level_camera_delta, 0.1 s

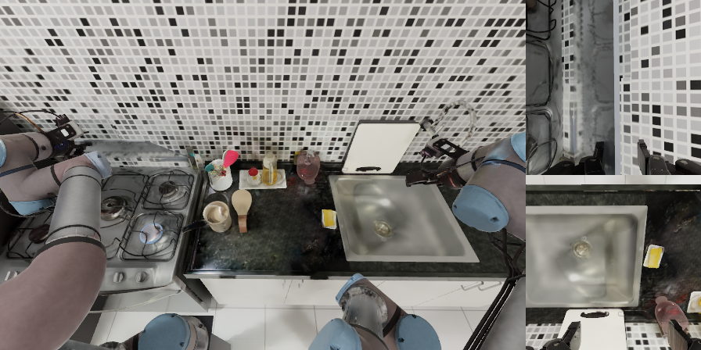R 472 555 418, 0 89 45, -100 -1 1, 87. L -612 545 603, 1 58 82, 1 -82 58, 37. Camera 1006, 0 78 63, 100 0 0

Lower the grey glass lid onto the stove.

R500500500500500500501 L500510480501500500499
